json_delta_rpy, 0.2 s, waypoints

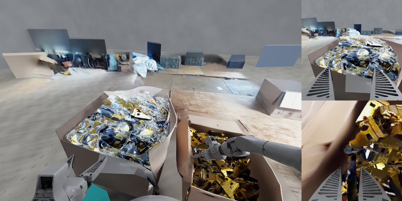R 579 -300 290, 40 34 -85, 22 -94 -27, 51. L 341 266 630, 94 1 -35, 1 -100 -1, 119. Base. Camera 36 27 1073, 86 -1 -50, 0 -100 1

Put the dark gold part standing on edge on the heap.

{"right": {"position": {"x": 1.2, "y": -2.1, "z": 0.1}, "rotation": {"roll": -0.6, "pitch": -0.1, "yaw": -0.3}, "grip": 0.10}, "left": {"position": {"x": 0.0, "y": 0.0, "z": -0.1}}}
